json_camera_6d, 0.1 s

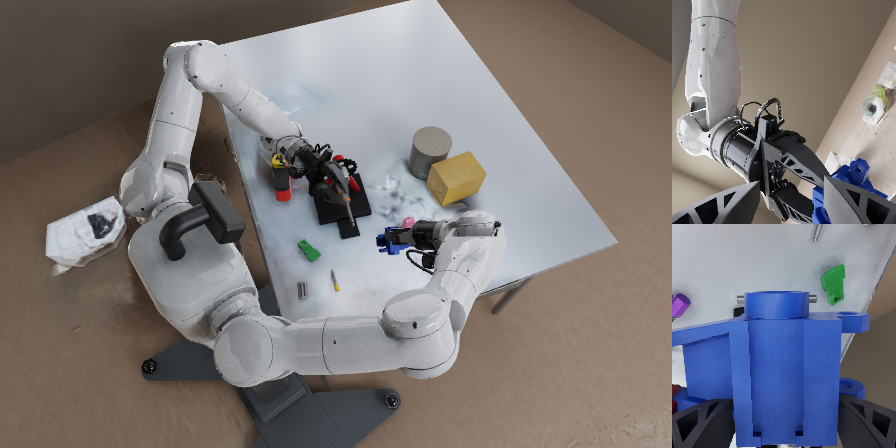R 154 18 1122, -57 -2 82, -82 10 -57, 47. L 16 -72 1101, 63 66 -40, -34 70 63, 42. Camera 1199, 0 -51 -86
{"right": {"position": [0.154, 0.018, 1.122], "rotation": [0.074, 0.995, 0.070, -0.817, 0.101, -0.568], "gripper": 0.047}, "left": {"position": [0.016, -0.072, 1.101], "rotation": [-0.699, 0.264, -0.665, -0.335, 0.700, 0.630], "gripper": 0.042}}

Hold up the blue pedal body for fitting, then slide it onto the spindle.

{"right": {"position": [0.152, 0.013, 1.113], "rotation": [0.044, 0.994, 0.100, -0.804, 0.094, -0.588], "gripper": 0.001}, "left": {"position": [0.019, -0.068, 1.099], "rotation": [-0.685, 0.231, -0.691, -0.349, 0.728, 0.590], "gripper": 0.043}}
